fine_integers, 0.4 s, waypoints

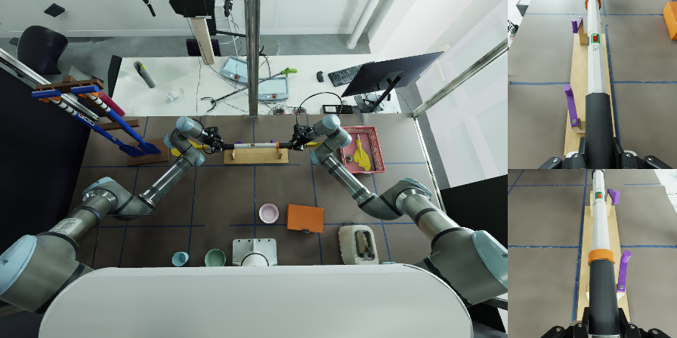R 668 -234 176, 0 51 -86, 100 -1 0, 37. L 666 183 175, 0 -48 -88, -100 0 0, 37. Camera 152 -4 1276, 32 0 -95, -2 -100 -1
66757,-23423,17618,-19311,-19050,-5302,3681,66628,18335,17546,19385,-19382,4937,3694

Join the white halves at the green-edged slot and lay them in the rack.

67949,-23147,10783,-19338,-19046,-5286,5,67801,18485,10971,19396,-19384,4947,6
